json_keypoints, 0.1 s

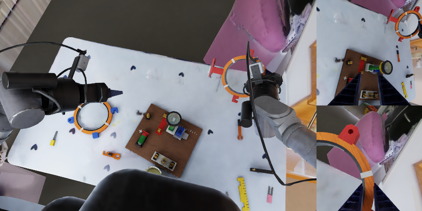R 656 -327 198, 91 -10 -41, 18 -78 60, 18. L 388 183 310, 55 -51 -67, -4 -81 59, 29. Camera 140 -12 915, 36 8 -93, 23 -97 0
{"right": {"points": [547.5, -314.4, 246.9, 652.8, -311.7, 186.4, 659.7, -341.5, 209.1]}, "left": {"points": [322.7, 243.7, 390.4, 387.3, 163.1, 324.7, 389.1, 202.3, 296.2]}}

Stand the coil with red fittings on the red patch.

{"right": {"points": [556.0, -294.3, 262.6, 665.4, -291.0, 212.3, 670.3, -304.8, 225.9]}, "left": {"points": [323.6, 239.3, 393.5, 387.9, 158.9, 327.3, 390.9, 198.1, 299.9]}}
